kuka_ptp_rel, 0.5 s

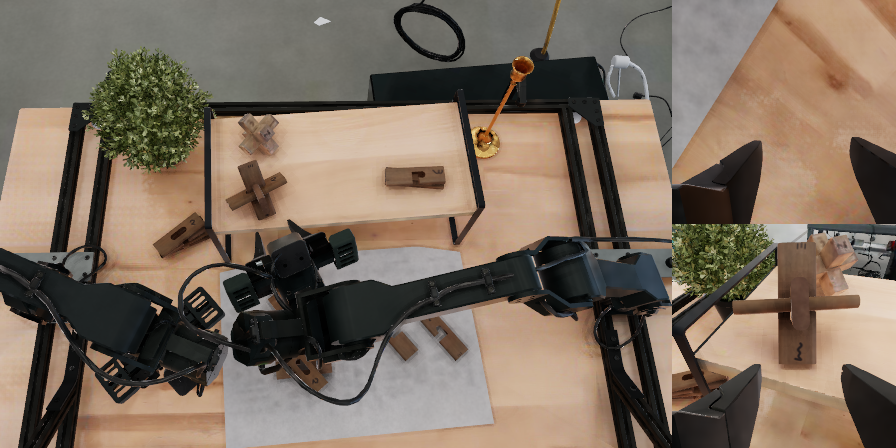R joints 11 137 123 -45 64 58, 59 98 185, 85 37 -37, 40 -92 -1, 42. L joints -21 82 52 -61 0 27, -85 258 77, 0 2 -100, -66 75 1, 45. Camera -201 26 926, 35 -2 -94, -2 -100 1

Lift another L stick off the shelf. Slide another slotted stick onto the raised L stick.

R: PTP_REL {A1 0.60, A2 -6.71, A3 -7.22, A4 -1.59, A5 -2.44, A6 -4.35}
R: GRIP(42.8)
L: PTP_REL {A1 0.75, A2 1.90, A3 1.69, A4 0.14, A5 0.00, A6 0.14}
L: GRIP(46.2)
